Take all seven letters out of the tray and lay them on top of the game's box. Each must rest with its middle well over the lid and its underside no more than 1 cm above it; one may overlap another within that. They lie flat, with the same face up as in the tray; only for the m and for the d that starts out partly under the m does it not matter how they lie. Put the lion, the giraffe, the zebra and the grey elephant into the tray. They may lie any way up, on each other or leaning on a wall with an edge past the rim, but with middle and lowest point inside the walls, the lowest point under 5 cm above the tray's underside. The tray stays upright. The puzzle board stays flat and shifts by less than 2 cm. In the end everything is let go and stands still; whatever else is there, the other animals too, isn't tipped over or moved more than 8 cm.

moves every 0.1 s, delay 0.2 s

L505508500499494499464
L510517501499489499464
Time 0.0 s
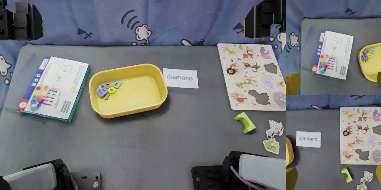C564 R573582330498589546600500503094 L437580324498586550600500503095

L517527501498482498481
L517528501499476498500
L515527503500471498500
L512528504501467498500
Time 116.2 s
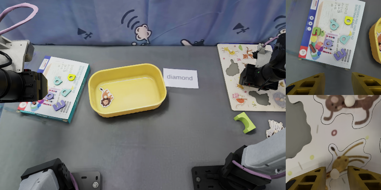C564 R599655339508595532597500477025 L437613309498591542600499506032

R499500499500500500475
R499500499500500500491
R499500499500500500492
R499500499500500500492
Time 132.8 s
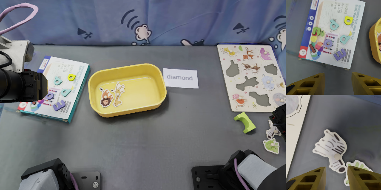C564 R611647294530595512537500407025 L437613309498591542600499506032

R505514502
R505510502
R504508503
R503508503
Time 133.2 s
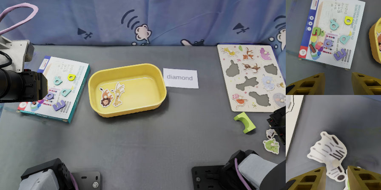C564 R612651294530595512537500407025 L437613309498591542600499506032

R502510502
R502511501
R502508501
R502505501
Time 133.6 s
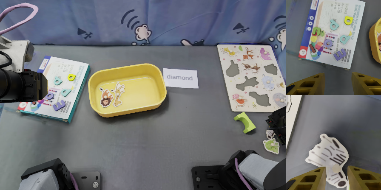C564 R612654294530594512538500407025 L437613309498591542600499506032

R502502502
R501502501
R500503501
R500503500
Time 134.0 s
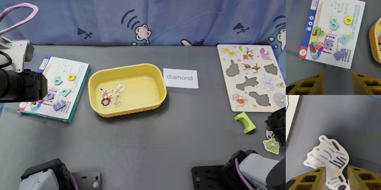C564 R613654294531594513538500407025 L437613309498591542600499506032

R500502500
hold
hold
hold
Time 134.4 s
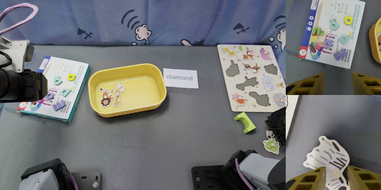C564 R613655295530594513538500407025 L437613309498591542600499506032

R500500500500501500474
R500500500500501500474
R500500500500501500491
R500500500500501500492
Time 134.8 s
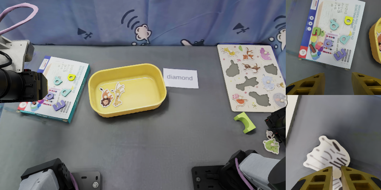C564 R613655295530594513538500407008 L437613309498591542600499506032

R500500500500501500492
R500500500500500500492
R500494500
R500488500
R500476500
R501465501
R496454503500494499492
R487450503499488500492
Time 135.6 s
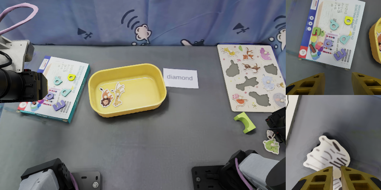C564 R613651295530594513538500407008 L437613309498591542600499506032

R470463503498484502492
R457476504497482503492
R449488504496482504492
R463493500497488503492
